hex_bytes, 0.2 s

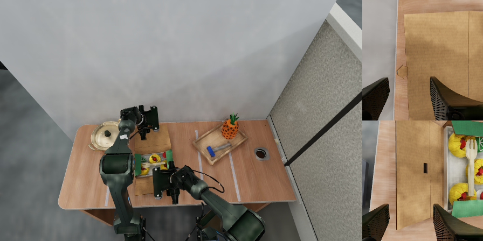R -52 905 280, -28 95 16, -12 -20 97, 49. L -166 887 570, 17 92 35, 12 33 -94, 49. Camera 1001, 0 83 56, 100 0 0

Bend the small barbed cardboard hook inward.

7FC7F98048008008007F880F80080B7EE7F68097F1
